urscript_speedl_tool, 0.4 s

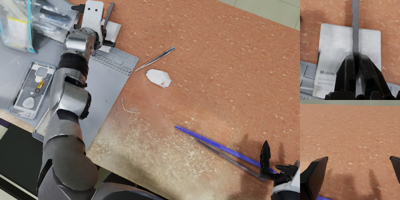R 316 642 89, 20 35 91, 97 4 -23, 81. L -141 702 443, 15 75 64, 97 0 -23, 7. Camera 731, 0 95 31, 100 0 0

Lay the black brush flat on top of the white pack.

speedl(in_tool([0.000, 0.000, 0.000, 0.00, 0.00, 0.00]), a=5) # right
rq_move(0) # right
speedl(in_tool([0.002, -0.001, 0.001, 0.00, 0.01, 0.01]), a=5) # left
rq_move(187) # left
